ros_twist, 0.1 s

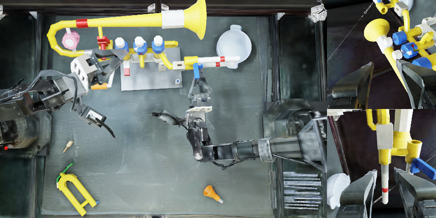R 151 -115 213, 100 7 -4, 4 -1 100, 25. L 160 82 331, 48 -80 -36, -10 36 -93, 36. Camera 1 -5 857, 8 -2 -100, 0 -100 2

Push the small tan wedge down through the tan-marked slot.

right_twist: {linear: {x: -0.134, y: -0.011, z: 0.028}, angular: {x: 0.06, y: -0.01, z: 0.11}}
right_gripper: {position: 0.026}
left_twist: {linear: {x: -0.095, y: -0.034, z: -0.006}, angular: {x: -0.16, y: -0.18, z: -0.56}}
left_gripper: {position: 0.037}
